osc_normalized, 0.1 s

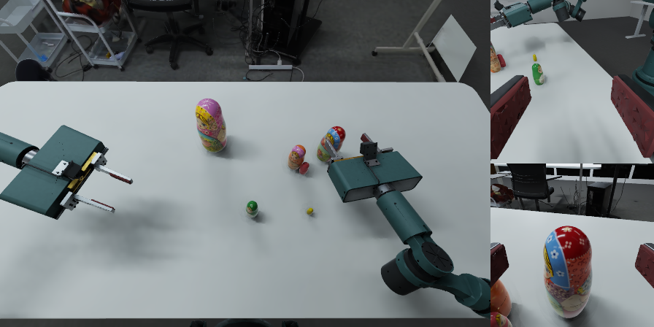R 658 -243 127, 95 18 -26, 19 -98 1, 82. L 508 237 183, -31 -92 -26, -95 32 0, 50. Base. Head 0 62. Camera 352 0 589, 47 0 -88, 0 -100 0

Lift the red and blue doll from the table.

[0.024, 0.006, -0.030, 0.000, 0.000, 0.000, -0.89, 0.000, 0.000, 0.000, 0.000, 0.000, 0.000, -0.14, 0.000, 0.000, 0.000, 0.000, 0.000]
